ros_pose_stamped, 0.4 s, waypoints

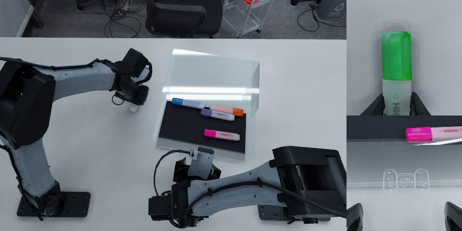R 115 -72 44, 77 -16 -62, -19 -98 1, 79. L 369 134 14, 32 -11 -94, -34 -94 0, 24. Camera -80 3 712, 48 0 -88, 1 -100 1
right_pose: {position: {x: 0.1149, y: -0.0717, z: 0.0441}, orientation: {x: 0.896, y: -0.084, z: 0.434, w: 0.047}}
right_gripper: {position: 0.0787}
left_pose: {position: {x: 0.3686, y: 0.1344, z: 0.0142}, orientation: {x: 0.970, y: -0.170, z: 0.169, w: 0.029}}
left_gripper: {position: 0.0244}

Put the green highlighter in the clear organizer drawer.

right_pose: {position: {x: 0.1150, y: -0.0716, z: 0.0442}, orientation: {x: 0.896, y: -0.084, z: 0.434, w: 0.046}}
right_gripper: {position: 0.0799}
left_pose: {position: {x: 0.3648, y: 0.1353, z: 0.0369}, orientation: {x: 0.968, y: -0.184, z: 0.167, w: 0.030}}
left_gripper: {position: 0.0000}
